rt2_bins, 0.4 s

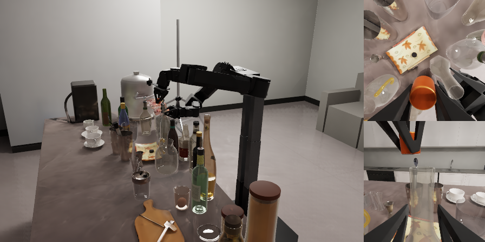R 431 -163 241, 99 13 12, 13 -99 0, 41. L 476 -133 330, 23 -14 -96, -67 -74 -6, 30. Camera 1002 1680 887, -33 -88 -34, -94 35 0

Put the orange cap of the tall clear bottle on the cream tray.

0 128 128 128 128 128 128 93 147 140 99 126 122 125 220
